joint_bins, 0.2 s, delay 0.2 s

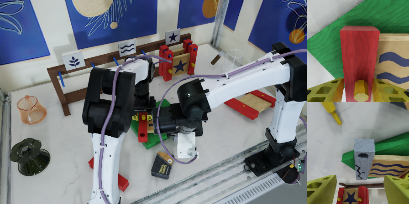R joints 72 106 82 -70 29 -85, 179 -23 104, 43 -21 -88, 37 93 -4, 56. L joints -36 118 95 -66 1 -13, 318 66 59, 0 -1 -100, -39 -92 1, 32. Camera -200 257 693, 65 -29 -70, -41 -91 0

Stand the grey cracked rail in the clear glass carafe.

128 129 128 128 128 129 156 128 128 128 128 128 128 72
